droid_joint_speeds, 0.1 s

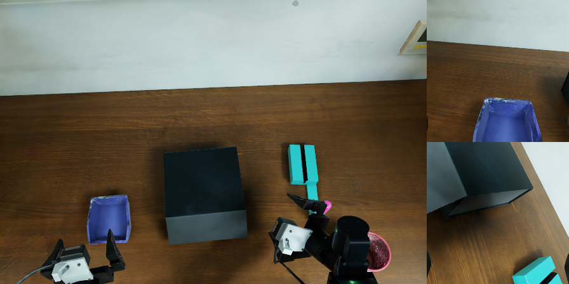R joints -3 60 16 10 -35 -64, 289 -166 132, 71 54 -45, 68 -39 62, 103. L joints 1 1 1 -9 -8 -4, 241 275 171, 98 14 -16, 15 -99 3, 103. Camera 60 -7 941, 47 0 -88, -3 -100 -1

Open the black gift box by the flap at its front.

[0.08, 0.95, 0.39, 0.18, -0.51, -1.23, 0.00, 0.00, 0.00, 0.00, 0.00, 0.00, 0.00, 0.00]
